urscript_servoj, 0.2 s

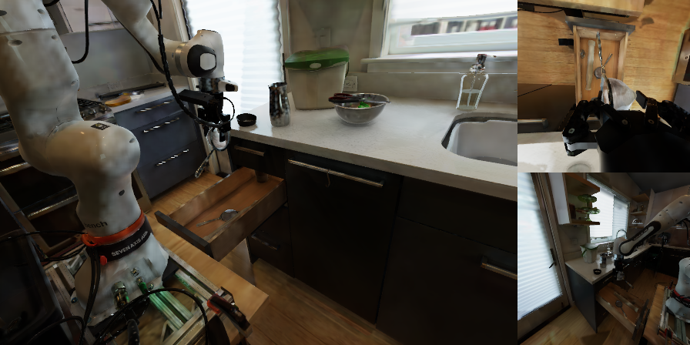R joints 17 -2 0 -138 10 130 6, 436 162 30, -12 11 -99, -5 99 12, 72. Camera -100 -567 370, 62 61 -50, 64 -76 -13
servoj([0.3038, -0.0378, -0.0069, -2.4003, 0.1798, 2.2761, 0.1104])
rq_move(40)

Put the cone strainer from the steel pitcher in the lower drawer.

servoj([0.3119, 0.0323, 0.0077, -2.4155, 0.1444, 2.3324, 0.1786])
rq_move(158)
